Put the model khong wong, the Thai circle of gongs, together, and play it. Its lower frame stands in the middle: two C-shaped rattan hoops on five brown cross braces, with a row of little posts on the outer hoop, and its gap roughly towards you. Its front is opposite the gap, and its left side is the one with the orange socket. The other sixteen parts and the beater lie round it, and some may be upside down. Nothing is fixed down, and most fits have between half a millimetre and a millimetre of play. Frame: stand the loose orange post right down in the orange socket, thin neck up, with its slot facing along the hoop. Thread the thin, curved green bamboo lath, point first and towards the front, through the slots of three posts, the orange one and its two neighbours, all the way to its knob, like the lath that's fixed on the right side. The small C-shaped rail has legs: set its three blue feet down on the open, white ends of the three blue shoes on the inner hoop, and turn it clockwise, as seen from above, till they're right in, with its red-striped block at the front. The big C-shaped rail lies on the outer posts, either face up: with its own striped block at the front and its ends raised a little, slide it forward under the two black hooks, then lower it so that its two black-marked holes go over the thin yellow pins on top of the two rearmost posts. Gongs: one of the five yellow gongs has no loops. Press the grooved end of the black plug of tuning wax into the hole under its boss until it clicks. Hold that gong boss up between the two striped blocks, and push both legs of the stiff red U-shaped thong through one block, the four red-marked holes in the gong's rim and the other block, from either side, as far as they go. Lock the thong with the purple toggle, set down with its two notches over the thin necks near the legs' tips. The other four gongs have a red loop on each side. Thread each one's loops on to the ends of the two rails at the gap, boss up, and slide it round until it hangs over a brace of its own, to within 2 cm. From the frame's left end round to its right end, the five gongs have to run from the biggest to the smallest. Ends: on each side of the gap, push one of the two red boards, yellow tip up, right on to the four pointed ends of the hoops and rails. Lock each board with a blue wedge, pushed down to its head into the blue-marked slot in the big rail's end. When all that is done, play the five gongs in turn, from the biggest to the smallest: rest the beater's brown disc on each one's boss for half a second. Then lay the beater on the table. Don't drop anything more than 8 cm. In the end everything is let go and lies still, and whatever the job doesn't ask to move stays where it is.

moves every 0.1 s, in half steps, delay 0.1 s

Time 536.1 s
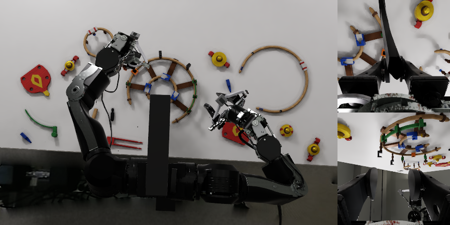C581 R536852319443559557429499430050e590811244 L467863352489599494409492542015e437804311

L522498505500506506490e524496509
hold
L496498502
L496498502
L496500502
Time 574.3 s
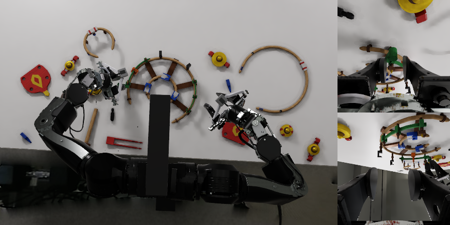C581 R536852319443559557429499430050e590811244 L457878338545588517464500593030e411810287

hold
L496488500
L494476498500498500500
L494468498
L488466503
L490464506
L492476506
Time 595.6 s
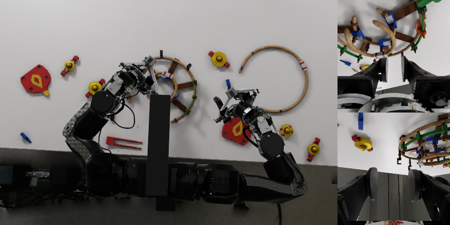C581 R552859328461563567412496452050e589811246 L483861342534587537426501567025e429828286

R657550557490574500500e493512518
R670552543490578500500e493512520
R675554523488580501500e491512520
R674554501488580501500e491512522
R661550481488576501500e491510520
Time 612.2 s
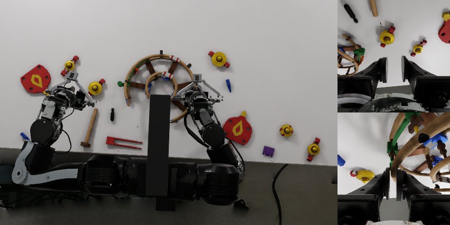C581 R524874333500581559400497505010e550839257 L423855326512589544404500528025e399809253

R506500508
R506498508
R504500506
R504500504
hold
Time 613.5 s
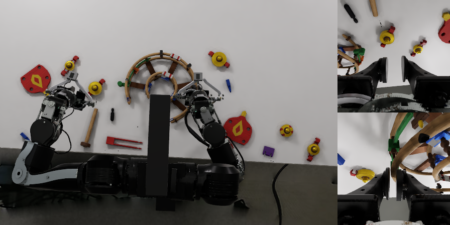C581 R525874334501580560400497505010e550838258 L423855326512589544404500528025e399809253

R502500498
R500500496
hold
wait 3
R500502500502500498491
hold
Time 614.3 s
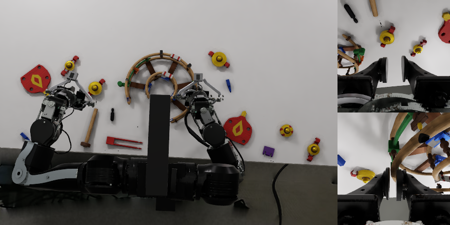C581 R525874334501580560400497506010e550839257 L423855326512589544404500528025e399809253

R502504500504500496491
R502504500506500496491
R502506500506500496491
R500506500
R500506500504500498491
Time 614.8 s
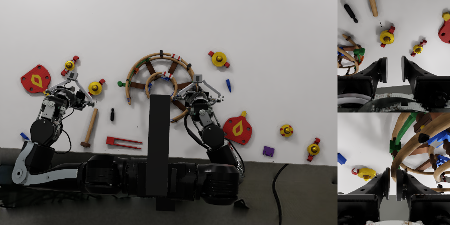C581 R525875334503578563400499506010e550839256 L423855326512589544404500528025e399809253

R500506500506500498491
R500504500
hold
hold
hold
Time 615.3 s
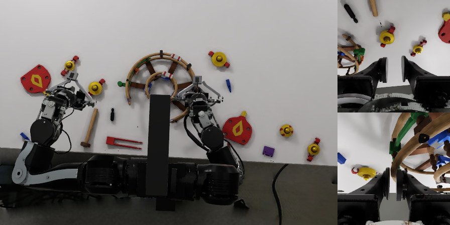C581 R525875334503576565400499506010e550839255 L423855326512589544404500528025e399809253

R500502500500500498516
R500502500500500498516
R500502500500500500513
R498504498
R498502498
hold
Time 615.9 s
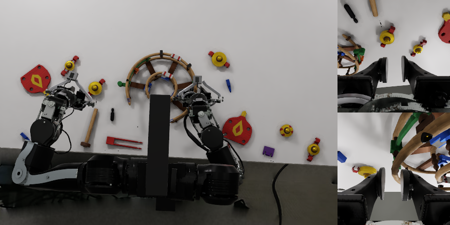C581 R525875335504575566400500506025e550839255 L423855326512589544404500528025e399809253

hold
R498488498
R500476496
R500466498
R504464500
R506466500
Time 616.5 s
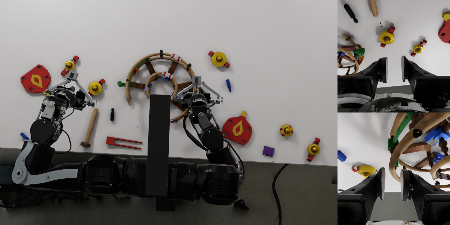C581 R524872332503577564400499506025e550839255 L423855326512589544404500528025e399809253

R506474504
R504474504504500500513
R504470500502500500513
R506464500502502498507
R506462502
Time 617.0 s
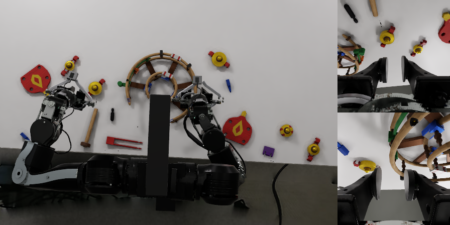C581 R525866332503577564400499506037e551838256 L423855326512589544404500528025e399809253

R504462502
R502472504
R504484504e496502498
R504492504e494502496
R502496502
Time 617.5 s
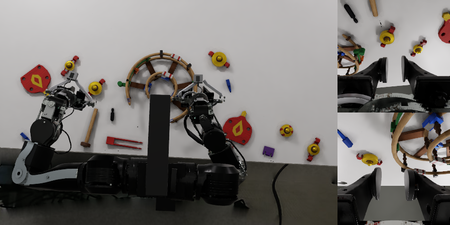C581 R525861332504576565400500506037e551838257 L423855326512589544404500528025e399809253

hold
hold
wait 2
R512502497498500500500e510498498
R539514484490504500500e536490494
R579526469478510501500e568478491
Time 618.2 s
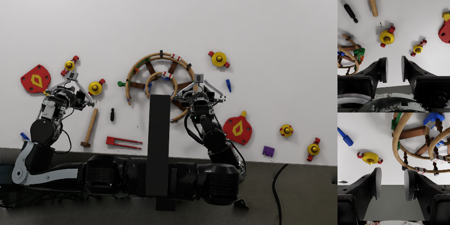C581 R527861331503577563400499506037e555837257 L423855326512589544404500528025e399809253

R618530455468516497500e596462488
R642520446464520496500e610448487
R650504442464524496500e613434485
R646484442466526495500e607424485
R628472447470524497500e592424486
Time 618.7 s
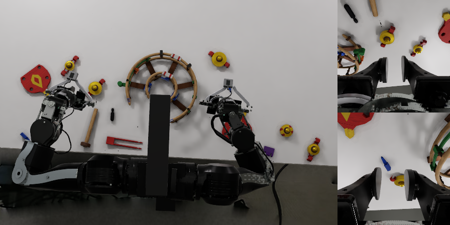C581 R554865318508593537402500522037e574827254 L423855326512589544404500528025e399809253

R600468460478518497500e570434487
R565474475488512497500e544454492
R532486489494508496500e520476497
R512496496
hold
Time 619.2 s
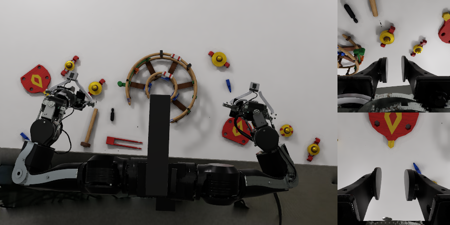C581 R568860312513596526405504530037e585817252 L423855326512589544404500528025e399809253

hold
hold
R508504500e502498496
R528514497496506502500e504498492
R552528490492514502500e505496486
R579542483490522502500e507492478
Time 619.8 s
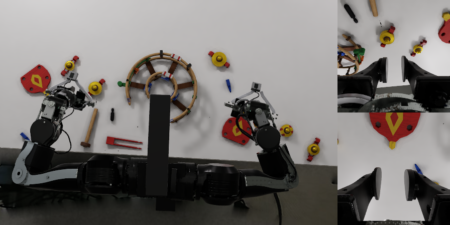C581 R572863312512596523406504534037e585817251 L423855326512589544404500528025e399809253

R595550472488526503500e507492474
R606552462488530504500e509490472
R610552451492532506500e509488470
R610546445494534506500e509488470
R604540442496534504500e507488474
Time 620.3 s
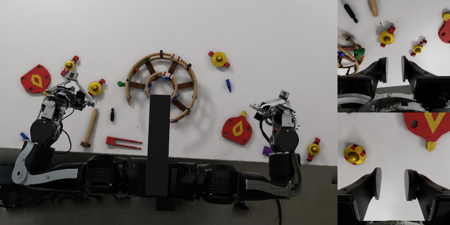C581 R595874304511598515416501555037e587815246 L423855326512589544404500528025e399809253

R588532446498530504500e507488478
R568522453500524504500e505490482
R545512468500516502500e503492488
R521504485500508500500e502496494
R506500496
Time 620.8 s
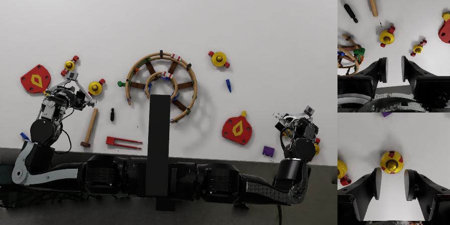C581 R609879296511599513427500568037e588813242 L423855326512589544404500528025e399809253

hold
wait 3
R502504500
R502510502
R500514502
R498514500
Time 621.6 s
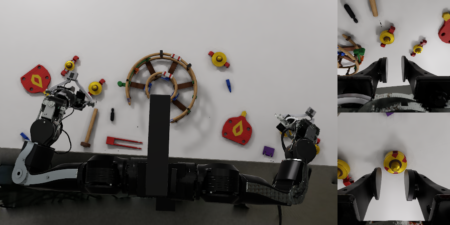C581 R610880295512598513427500569037e588813242 L423855326512589544404500528025e399809253

R496512502
R496512502
R498512502
R498510502
R498508502
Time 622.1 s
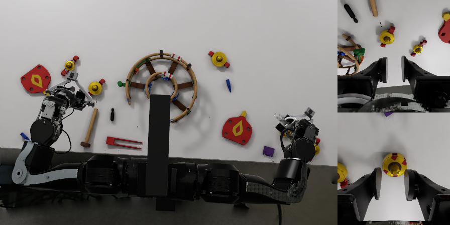C581 R610882296511599513427499569037e587814243 L423855326512589544404500528025e399809253

R496508502
R498508502
R498508500
R498508502
R498508502
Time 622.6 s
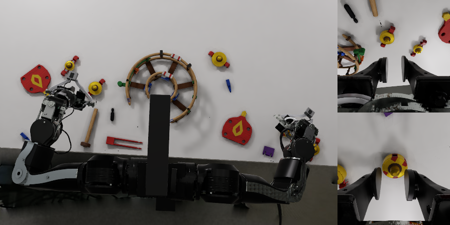C581 R610884296511598513427499569037e587815243 L423855326512589544404500528025e399809253

R498508502
R498508502
R496508502
R496508502
R498508502
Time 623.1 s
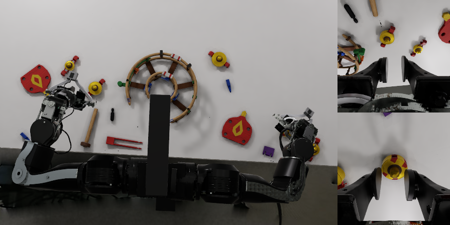C581 R610885296511598513427499569037e586815244 L423855326512589544404500528025e399809253

R498508502
R498506500
R496504500
R498502500500500500463
R498502500500500500463
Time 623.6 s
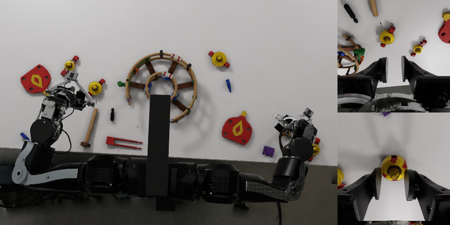C581 R610886296511598513428499569023e586816244 L423855326512589544404500528025e399809253

R498502500500500500477
R498502500500500500484
R498502500500500500484
R498502500500500500484
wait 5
L506508496e504508498
L521530483498498500500e513524487
L545556466498494500500e529546475
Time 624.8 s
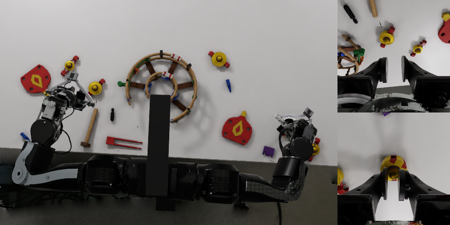C581 R610886296512598513427499569016e586816244 L423857326511589544404498528025e401811251

L570574447498488496500e546564458
L587580430498486494500e560572441
L593572424500482492500e571570431
L591554426504480490500e575560425
L579536433504478490500e573546427
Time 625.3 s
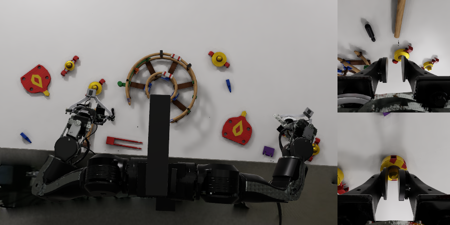C581 R610886296512598513427499569016e586816244 L439872313504588548401497514025e412823241

L562520445504480492500e562530439
L541510464502486494500e540516460
L521504483500494496500e519508481
L508502494
hold
